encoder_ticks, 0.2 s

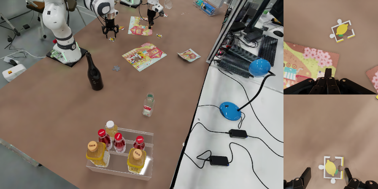R joints 36 8 31 -158 -12 164 -55, 128 -171 30, -2 -3 -100, 73 69 -3, 70. L joints -54 26 4 -116 -1 142 -86, 391 75 74, -1 1 -100, 61 -79 -1, 0. Camera 851 -1140 873, -20 53 -82, 90 44 6
2456,2143,2398,254,1917,3911,1418,70,1432,2346,2095,724,2031,3661,1074,0

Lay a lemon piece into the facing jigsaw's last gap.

2484,2170,2356,260,1857,3941,1480,70,1432,2353,2095,731,2031,3660,1073,0
